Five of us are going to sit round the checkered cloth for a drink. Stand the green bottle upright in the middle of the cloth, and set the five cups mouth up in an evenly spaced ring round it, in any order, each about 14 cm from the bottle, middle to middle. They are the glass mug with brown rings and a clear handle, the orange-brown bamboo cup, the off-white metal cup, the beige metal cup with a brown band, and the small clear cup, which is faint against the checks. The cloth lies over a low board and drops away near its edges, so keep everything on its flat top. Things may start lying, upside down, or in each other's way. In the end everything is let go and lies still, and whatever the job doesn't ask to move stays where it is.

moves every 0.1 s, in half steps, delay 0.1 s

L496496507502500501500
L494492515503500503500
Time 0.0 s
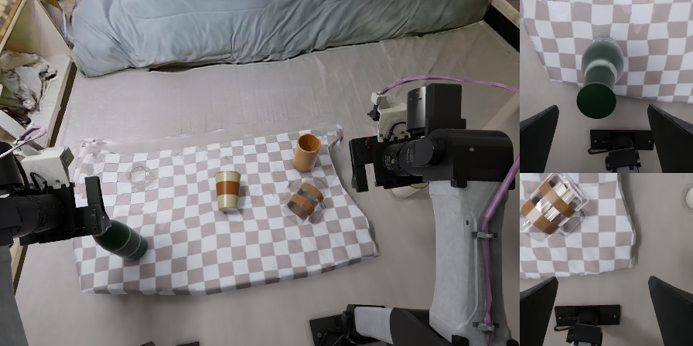C560 R563627319494588548599498516087 L415628293491588546599502517087

L486484540509500507500
L480472561516500511500
L488470586518502511500
L501474598516504509500
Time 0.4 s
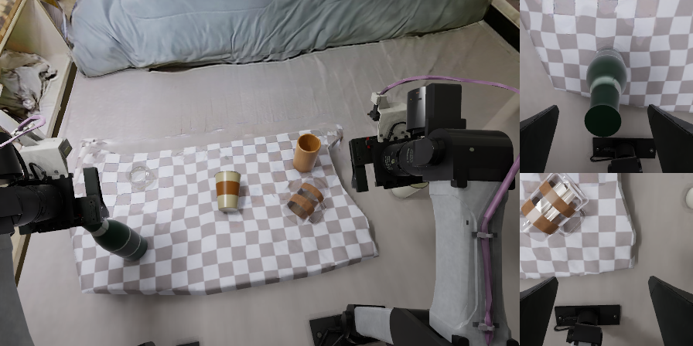C560 R563627319494588548599498516087 L412626301488586550599504517087

L528494606510506501500
L549512604504504495500
L581534594495506488500
L600546585490504485500
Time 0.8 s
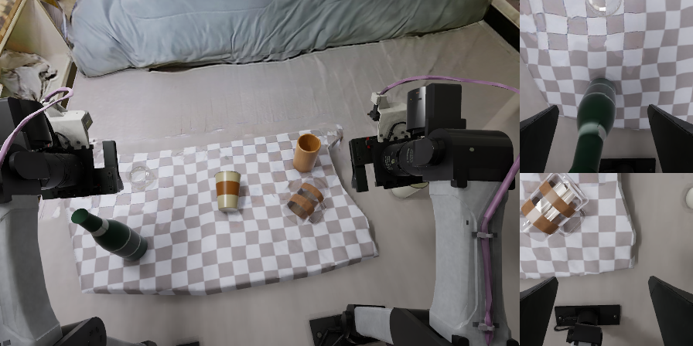C560 R563627319494588548599498516087 L419629318493586551599503510087

L613558570484502483500
L618564555480500484500
L620572539477500485500
L622574533477498487500
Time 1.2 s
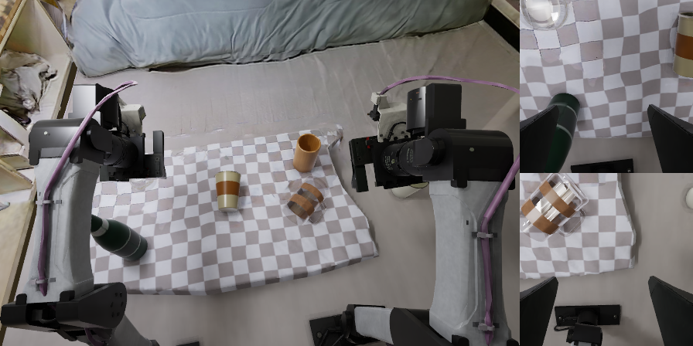C560 R563627319494588548599498516087 L439642329503592539600495504087

L620574524476498491500
L619576520475496493500
L608570514479496494500
L599564512482496497500
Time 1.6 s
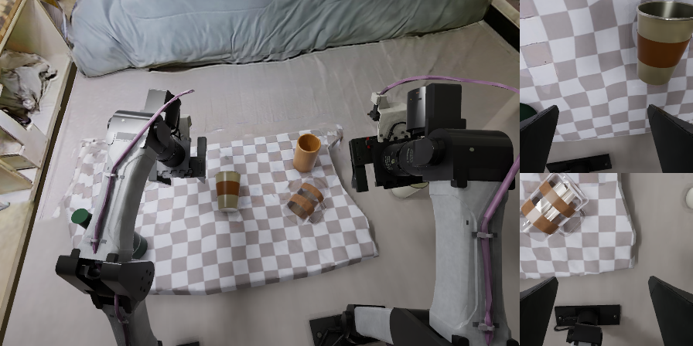C560 R563627319494588548599498516087 L459656332507597524600492502087

L584552505486496498500
L576544505490496499500
L560534503492496498500
L549528504494496498500
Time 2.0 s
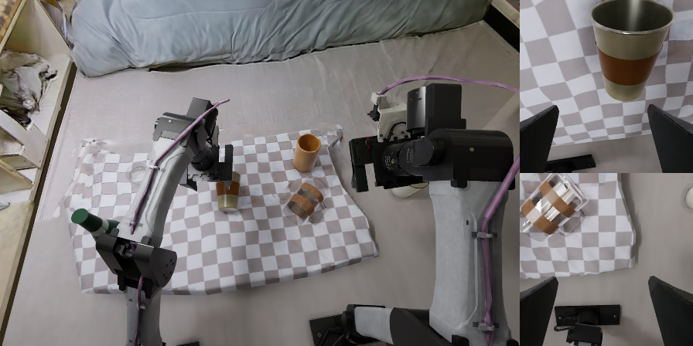C560 R563627319494588548599498516087 L471665332508598516600492502087

L537518502
L529512502
L520504502
L513502504
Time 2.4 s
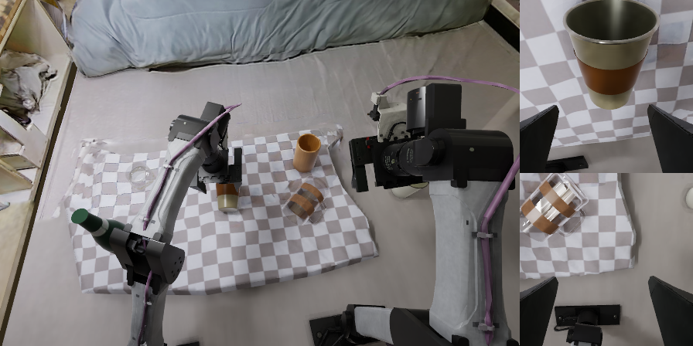C560 R563627319494588548599498516087 L475668332508599514600492503087

L511502505
L509502505
L509502505
L510502503
L510502503
L510502503
L510502503
L510502503
L510502503
L510502503
L508502502
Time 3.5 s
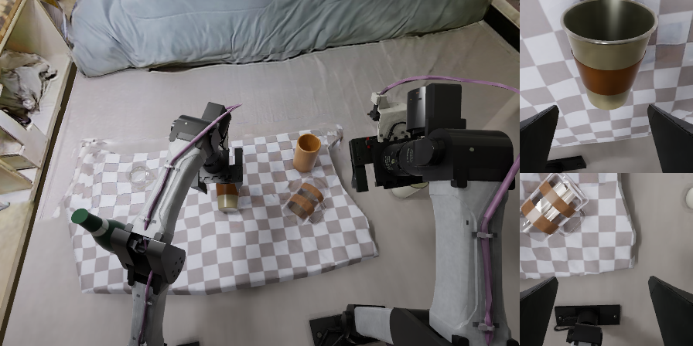C560 R563627319494588548599498516087 L476668332508599514600491504087

L506502502
L503502503
L503502503
L503502503
L503500503
L503502503
L503502503
L503500503
L503500503
L503502503
L503500503
L503500503
L503506503
L505512504
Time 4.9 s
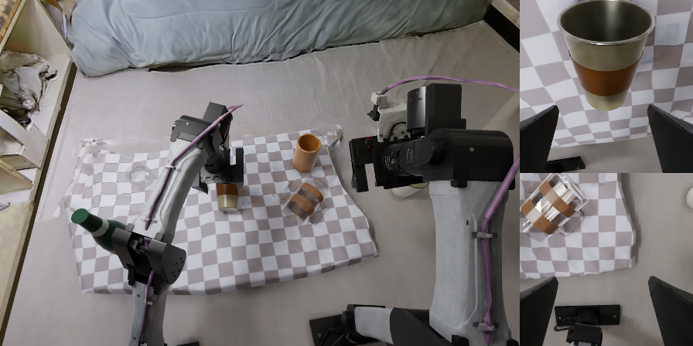C560 R563627319494588548599498516087 L476668333508599515600491504087

L506532502499502502500
L506546500
L506550495
L505544497
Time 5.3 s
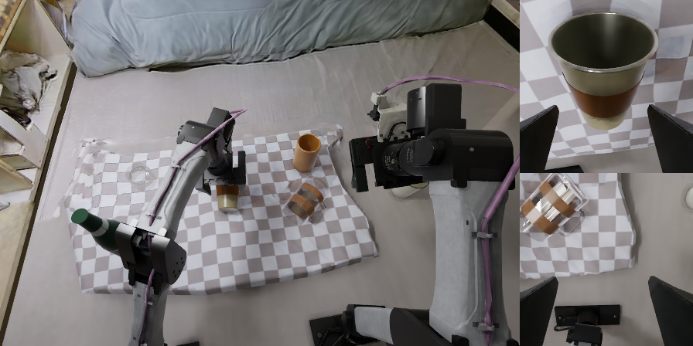C560 R563627319494588548599498516087 L477676334508599514600492504087

L502532494
L501516496
L501502498
L501492498
